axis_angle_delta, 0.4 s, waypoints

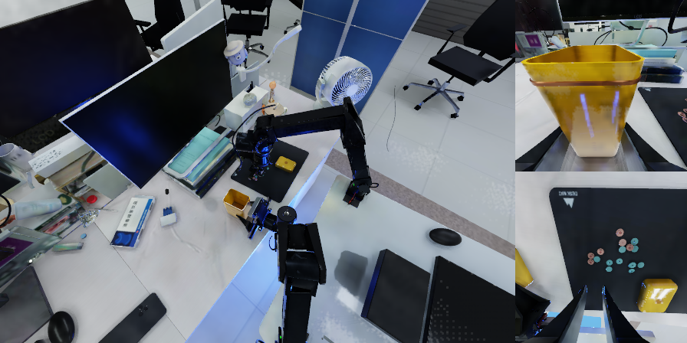R 367 -126 60, 1 3 -100, 5 -100 -3, 22. L 342 41 38, 98 11 -15, 11 -99 0, 58. Camera 153 222 735, 29 -44 -85, -83 -55 0

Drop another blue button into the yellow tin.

right position: 0.0 -1.2 -1.2; rotation: -0.67 0.24 0.71 0.7; gripper: 2.4
left position: 0.0 -0.1 -0.6; rotation: 0.69 0.60 -0.40 1.5; gripper: 1.8
